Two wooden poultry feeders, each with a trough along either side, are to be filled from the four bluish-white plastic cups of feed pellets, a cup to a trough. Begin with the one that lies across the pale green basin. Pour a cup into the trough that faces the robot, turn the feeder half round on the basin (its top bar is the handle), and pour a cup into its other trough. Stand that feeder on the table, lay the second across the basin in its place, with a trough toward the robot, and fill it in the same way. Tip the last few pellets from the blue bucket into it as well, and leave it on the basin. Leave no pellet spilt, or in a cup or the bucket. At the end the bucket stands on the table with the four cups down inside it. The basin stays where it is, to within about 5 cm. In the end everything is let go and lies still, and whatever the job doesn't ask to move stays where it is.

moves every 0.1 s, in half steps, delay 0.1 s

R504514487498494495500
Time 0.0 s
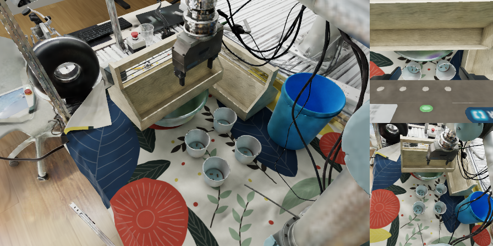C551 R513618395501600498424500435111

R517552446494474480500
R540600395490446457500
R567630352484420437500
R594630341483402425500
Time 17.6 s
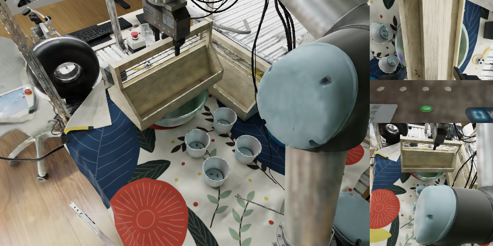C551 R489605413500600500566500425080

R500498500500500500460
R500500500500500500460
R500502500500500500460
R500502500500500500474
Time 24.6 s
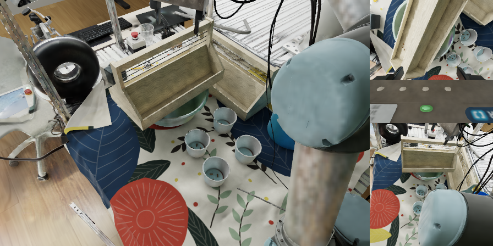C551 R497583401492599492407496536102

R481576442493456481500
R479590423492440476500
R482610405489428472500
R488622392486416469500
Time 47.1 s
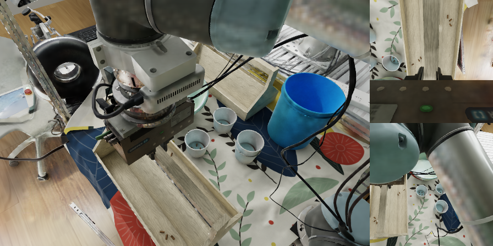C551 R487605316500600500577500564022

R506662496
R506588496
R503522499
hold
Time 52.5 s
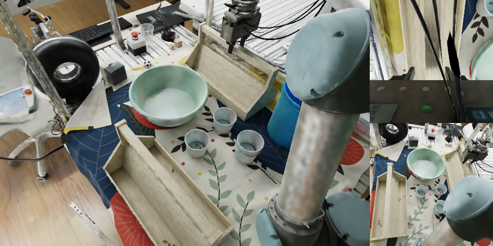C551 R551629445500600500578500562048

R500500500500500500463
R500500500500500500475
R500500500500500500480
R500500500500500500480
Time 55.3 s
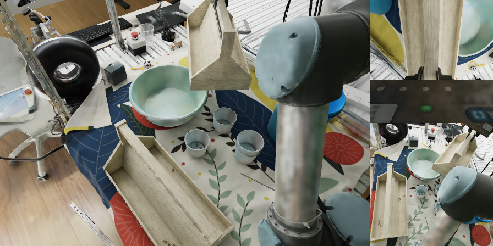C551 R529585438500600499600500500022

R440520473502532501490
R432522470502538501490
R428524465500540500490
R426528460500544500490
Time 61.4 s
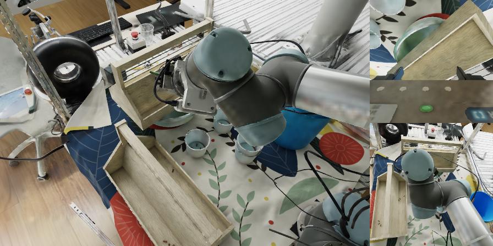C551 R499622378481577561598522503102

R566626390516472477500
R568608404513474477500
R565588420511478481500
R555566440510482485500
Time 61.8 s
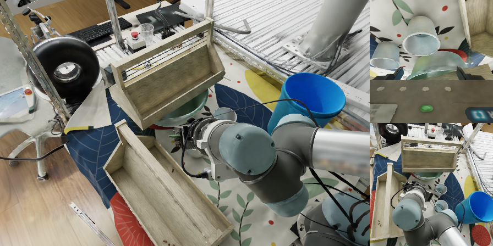C551 R511644359481574565597506521102

R536540462506490492500
R517518484504494497500
R504504495
hold
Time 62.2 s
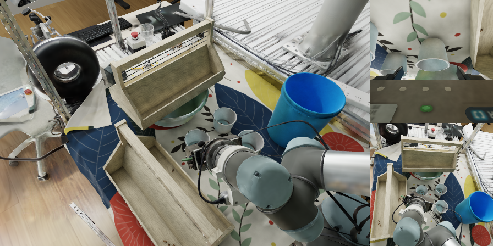C551 R516651353481572566596500528102

hold
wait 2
R497506505
R490524522
R484546543
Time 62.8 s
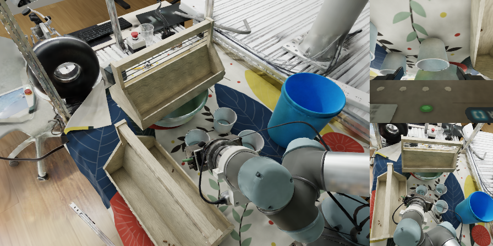C551 R516651354480572567596500528102

R485562555
R488560552
R493544537
R498522517
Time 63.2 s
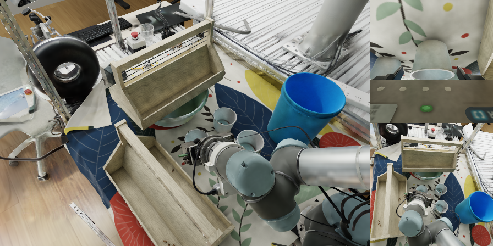C551 R514661362480572567596500528102

R500506504
hold
hold
hold
R500500500500500500460
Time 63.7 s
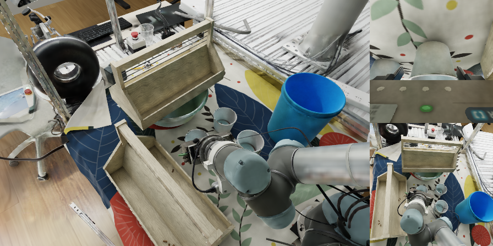C551 R513663364480572566596500528102

R500500500500500500460
R500500500500500500460
R500500500500500500460
R500500500500500500460
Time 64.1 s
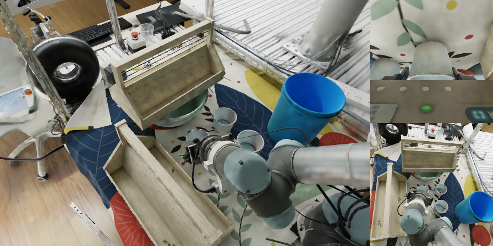C551 R513663364480572566596500528080

R500500500500500500460
R500466504496498505490
R498434508489496510490
R495394529480494519490
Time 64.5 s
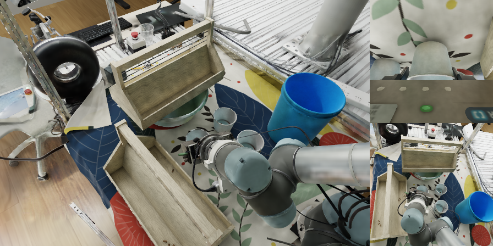C551 R514660364479573565596502529080

R493384543475492524490
R492380563471492528490
R489386568469492527490
R486394571466492528490
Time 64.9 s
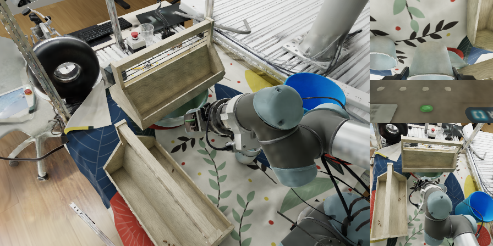C551 R512640371465578551593521531080

R481400566466492528490
R480416559466492530490
R479428557464492529490
R479444548464492529490
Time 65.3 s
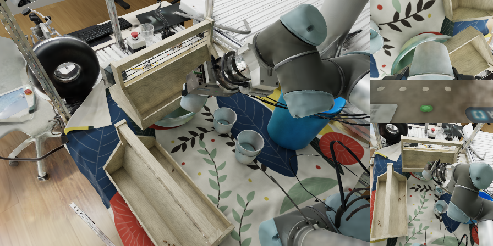C551 R509623383449580532585543529080

R479452543465492527490
R481470531465494526490
R483478527466494524490
R485492522464494525490
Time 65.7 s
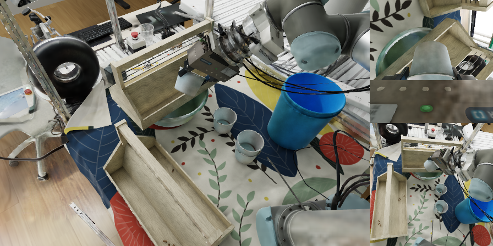C551 R505615390435575512575563521080

R485496522464494525490
R487502518461494526490
R488506516463494526490
R489508519461494526490
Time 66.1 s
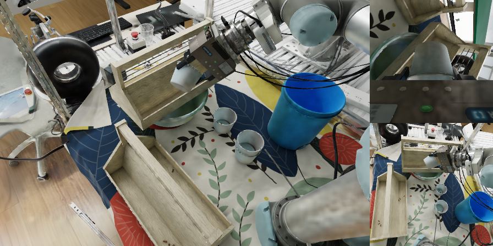C551 R502615393424564492564577507080

R490510522461494526490
R489508523462494524490
R491508524462496524490
R492504525460496523490
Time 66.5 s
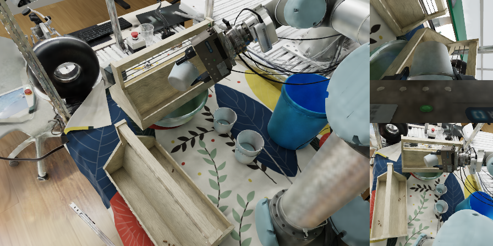C551 R500616396415547475551585489080

R494502526460496523490
R497502521460496523490
R497502516460496523490
R497500510460498523490
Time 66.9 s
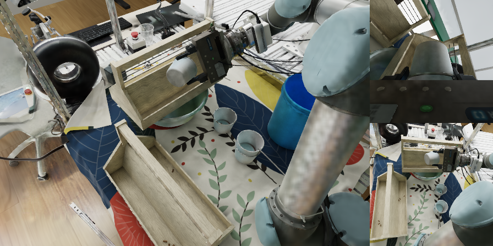C551 R499616399411527463539586469080

R498498508460498523490
R500498504461500521490
R502500505461500521490
R501500503467500517490
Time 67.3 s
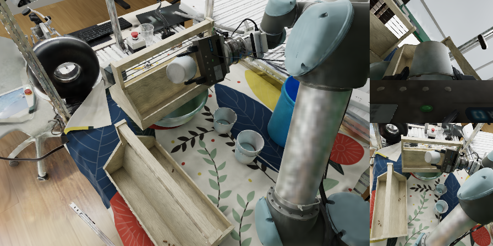C551 R499616400409504458528580448080

R501500503473500516490
R502500501485500508490
R502502501494500504490
R502490492508502497490
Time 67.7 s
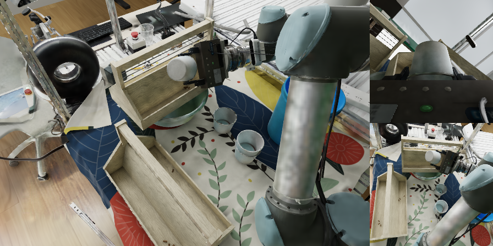C551 R499615400409491459522574436080

R503476484514506494490
R507452463523510489490
R508442451528510487490
R510436438531510486490
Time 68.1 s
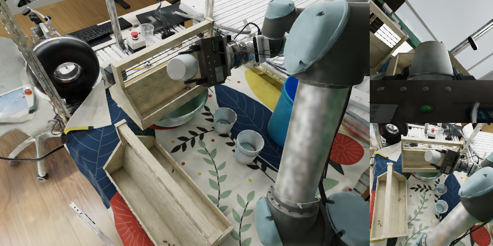C551 R499610396408498461523578442080

R511438441528510487490
R509462462515506492490
R504484487505502498490
R501502503
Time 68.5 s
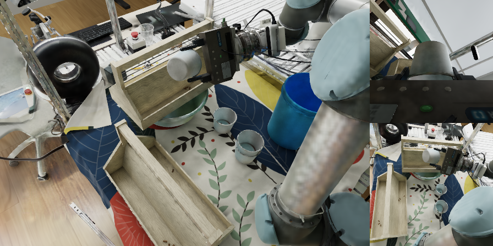C551 R501601387406510466526584453080

hold
hold
hold
R499504497504500500490
R500512491513498502490
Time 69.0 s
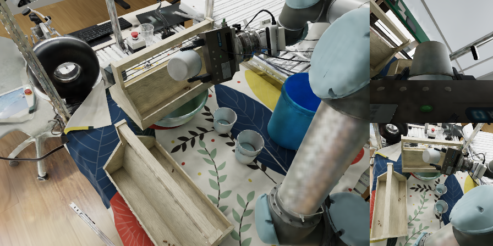C551 R501601387406510466526584453080

R500524478524494501490
R501536465537490502490
R502550454549486504490
R505562447559482506490
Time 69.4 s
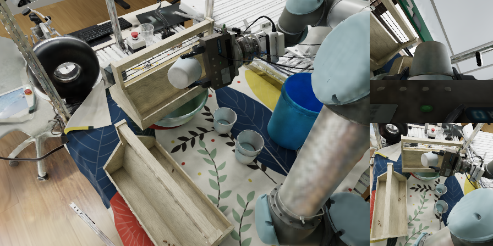C551 R501606383408515464526591468080

R507572444568478506490
R508580442573474504490
R510588443580472505490
R513596446582468504490
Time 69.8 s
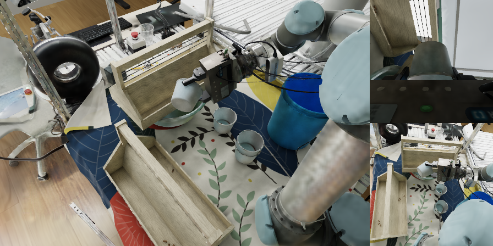C551 R502619374412528461524596513080

R514598451586468506490
R516598457585466503490
R518594462585464503490
R521592470582464500490
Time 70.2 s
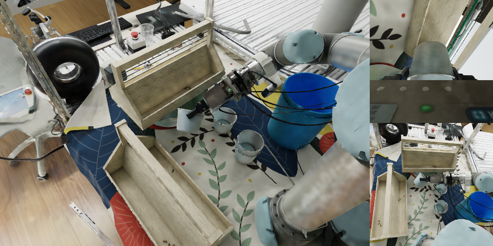C551 R505637366419546463514576564080

R520586476578464500490
R521578484574466498490
R519566489568468497490
R519556493562472496490
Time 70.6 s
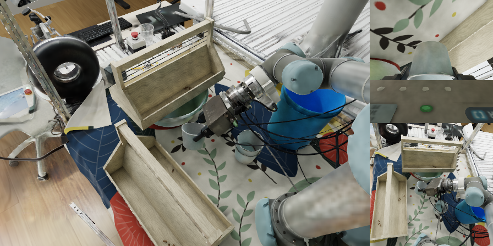C551 R509652362427562473496536593080

R516546494551476496490
R512538497542480496490
R510526498530484497490
R505516498519490498490
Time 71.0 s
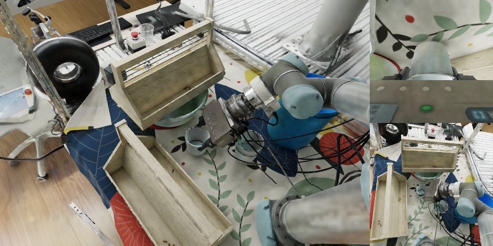C551 R512660362431571484483506598080

R504506497509494500490
R501504498
hold
hold
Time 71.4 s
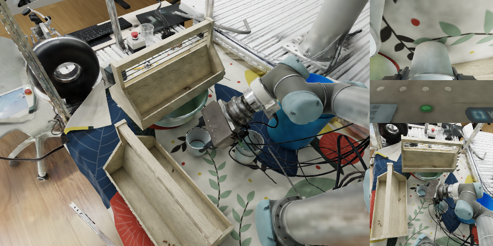C551 R512661362432572486479500598080

hold
R501500498500500500524
R501500498500500500524
R500468500500500500520
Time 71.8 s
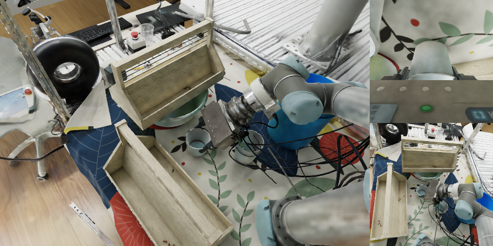C551 R512662362432572486479500598090

R500436500
R497394510507494490500
R494380517511488481500
R489370532517482473500
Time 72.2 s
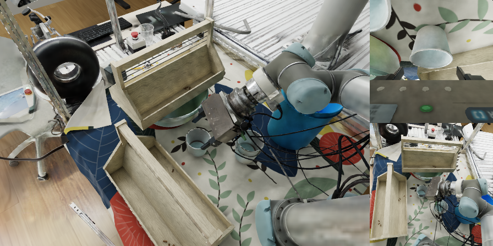C551 R512650362434574486478499597101

R485374540517482470500
R479380552517480468500
R477384558517480468500
R474390567517478468500
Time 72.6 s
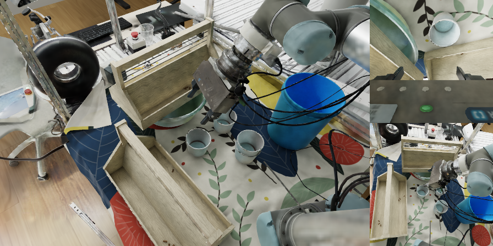C551 R509627370451586487466494594101

R472392571517478468500
R468398576516478468500
R467400577514478467500
R464402580513478468500
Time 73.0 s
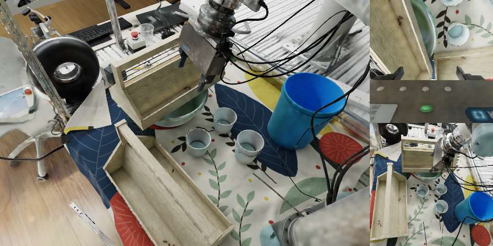C551 R504608383471595492452493587101

R463406582513478468500
R459410580512478470500
R460414578510480469500
R465432563509484478500
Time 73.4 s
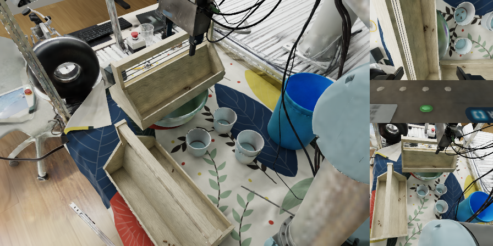C551 R498590398490599497440497580101

R472450549506488483500
R484478523502494492500
R490490511
hold
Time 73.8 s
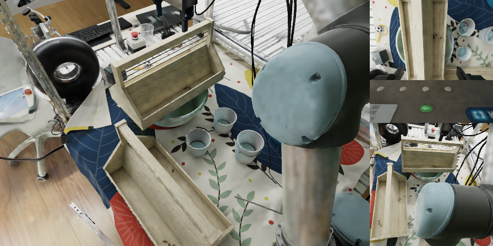C551 R493582406500600500434500575101

hold
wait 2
R493526510
R484586534
R477644549
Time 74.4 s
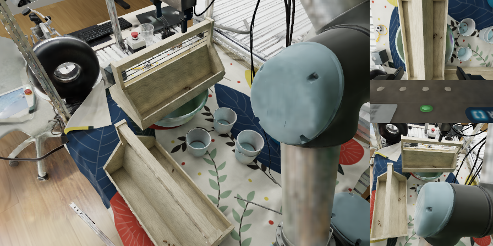C551 R492585407500600499434501575101

R483634541
R493574519
R501516507
R502496501
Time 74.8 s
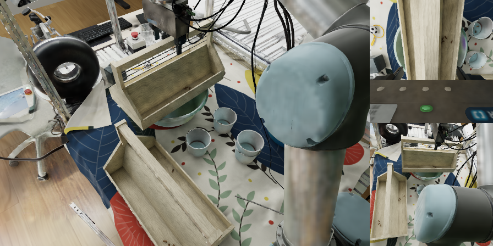C551 R489605413500600499434501575101

R502496501
hold
R502496501
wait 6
R500500500502500501460
R500500500502500501460
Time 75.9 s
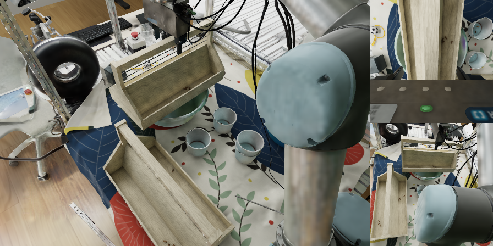C551 R490604413500600499434501575095

R500502500500500500460
R500502500498500499460
R500504500500500500460
R500504500500500500460
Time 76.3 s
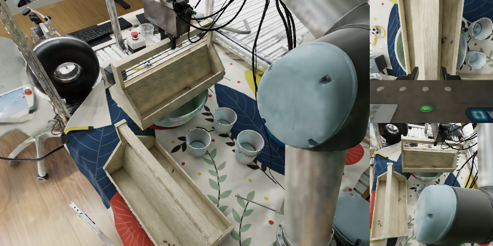C551 R490604413500600500434500575035

R500502500500500500474
R500500500500500500479
R500500500500500500480
R500500500500500500479
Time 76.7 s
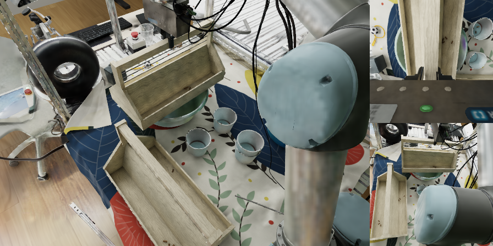C551 R490605413500600500434500575022

R500494500
R500490500
R499484502
R500480500
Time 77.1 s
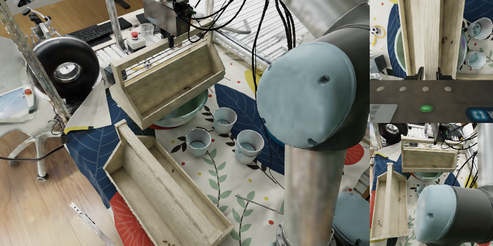C551 R490604413500600500434501575022

R499484502500510500490
R500492500500522500490
R499498502500546500490
R500500500502560501490
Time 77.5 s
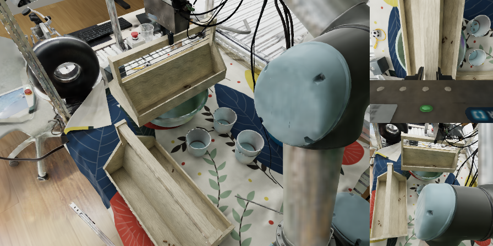C551 R490602413500600499441501581022

R500498500502582501490
R500498500502594501490
R498494499500612500490
R498494499500620500490
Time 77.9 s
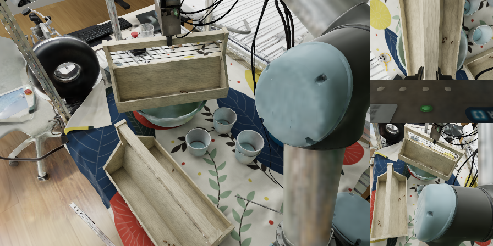C551 R490602413500600500489500599022

R500496500500626500490
R500498500502626501490
R499498502502626501490
R499496502502626501490
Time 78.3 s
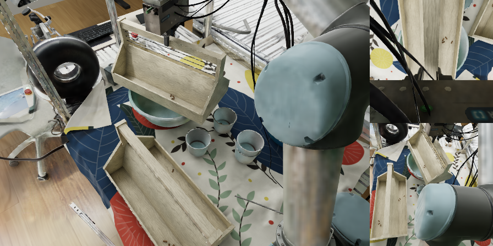C551 R490602413500600500562500578022

R498494499500626500490
R500494500500626500490
R500496500500618500490
R500498500500612500490
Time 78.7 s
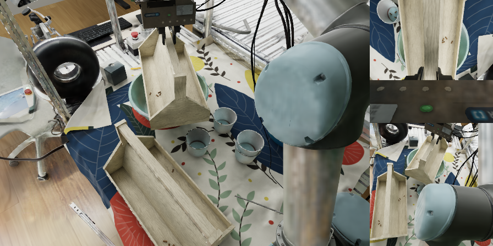C551 R490602413500600499599500511022

R499498502502600501490
R499498502502594501490
R499498502502578501490
R500494500500568500490
